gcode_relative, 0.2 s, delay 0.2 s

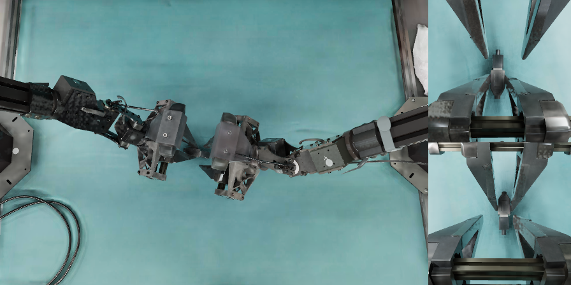R -23 8 53, 18 72 -67, 97 -24 0, 36. L -6 42 29, -17 -69 -71, -97 23 0, 16. Camera -154 4 794, 21 -1 -98, -2 -100 1

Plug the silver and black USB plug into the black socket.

T1 G91 G1 X0.3 Y0.4 Z0.0 A0.0 B0.2 C0.0 S35.9
T2 G91 G1 X-0.3 Y0.0 Z-0.4 A0.0 B0.0 C0.0 S0.0
